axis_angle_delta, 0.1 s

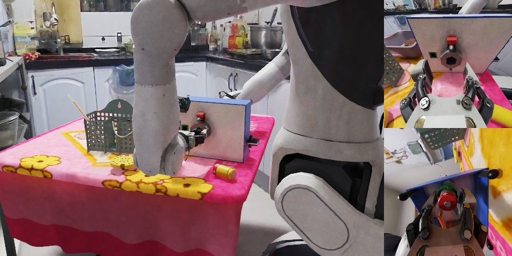R 443 -59 90, 19 98 -9, -25 -4 -97, 49. L 373 54 101, 23 -97 -2, -97 -23 2, 76. Camera -159 890 395, 52 -81 -28, -84 -54 0

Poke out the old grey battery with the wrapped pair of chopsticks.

right position: 0.0 0.0 0.0; rotation: -0.77 0.63 0.00 0.1; gripper: 0.7
left position: -0.1 -0.4 -0.6; rotation: -0.10 -0.26 -0.96 2.4; gripper: 7.6
